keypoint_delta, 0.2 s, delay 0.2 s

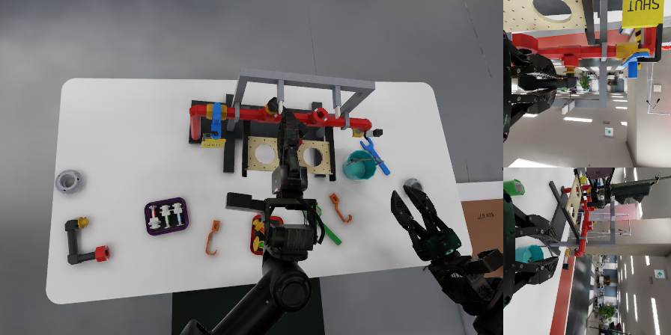R 475 669 133, -45 10 89, 89 0 45, 28. L 175 595 274, 1 1 100, -1 -100 1, 18. Camera 850, 16 95 25, 99 -16 0

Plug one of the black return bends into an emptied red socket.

R500500500496500498504500502 L500508500502515501501479501
